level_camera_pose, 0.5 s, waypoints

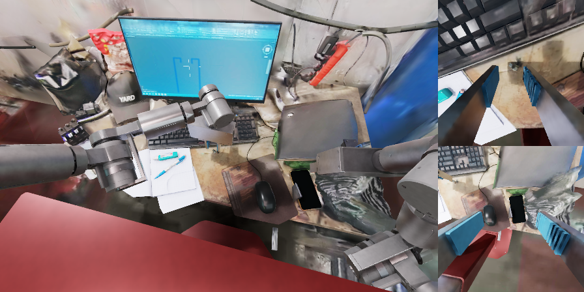R 280 465 217, 1 94 35, 100 0 -3, 74. L -15 676 404, 2 100 9, 97 0 -25, 34. Base. Head 15 60. Camera 724, 1 86 51, 100 -1 0
R570616304501594535600500497074 L496669351502600509597500475034 B500500500 E500500

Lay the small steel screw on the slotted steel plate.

L498669351503600509596500471035
